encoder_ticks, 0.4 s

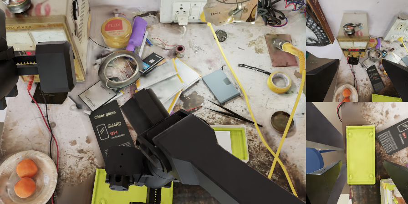R joints 36 93 57 -42 -15 -49, 230 39 57, 1 32 -95, 100 -6 -1, 86. L joints 6 69 74 -45 0 1, 347 216 290, 76 8 -65, 9 -100 -1, 86. Camera 65 12 683, 48 1 -88, 2 -100 0
2458,3108,2696,1568,1880,1486,86,2118,2838,2887,1539,2053,2058,86

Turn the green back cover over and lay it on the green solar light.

2467,3118,2684,1589,1884,1492,86,2118,2838,2887,1539,2053,2058,86
